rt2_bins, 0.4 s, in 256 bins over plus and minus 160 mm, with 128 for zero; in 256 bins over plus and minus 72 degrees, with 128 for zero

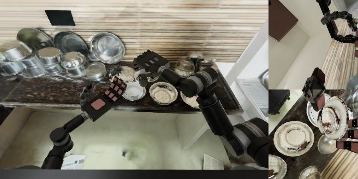R 655 -52 166, 9 79 -60, 93 -28 -23, 78, tips -35 87 163, 11 178 200, -4 198 172, -13 212 140. L 594 205 174, 90 21 39, -15 97 -17, 118, tips -32 -93 162, 55 -218 212, 51 -244 186, 47 -261 153. Base. Camera 110 1 685, 66 1 -75, 0 -100 -1

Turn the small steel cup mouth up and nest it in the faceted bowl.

0 110 36 79 117 129 99 87 128 128 128 128 128 128 128 128 128 128 128 128 128 128 128 128 128 128 10 128 128 128 128 128 128 128 128 128 128 128 128 128 128 128
